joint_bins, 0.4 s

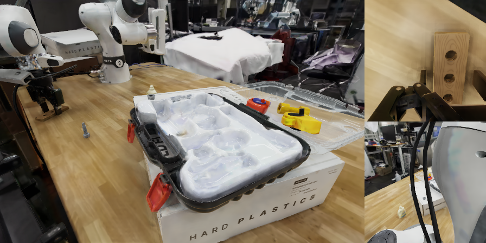R joints 44 37 4 -121 -6 158 31, 368 428 11, 0 1 -100, -36 93 1, 61. Camera 196 -368 330, 67 55 -50, 64 -77 0

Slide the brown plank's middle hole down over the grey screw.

128 128 128 128 128 128 128 173
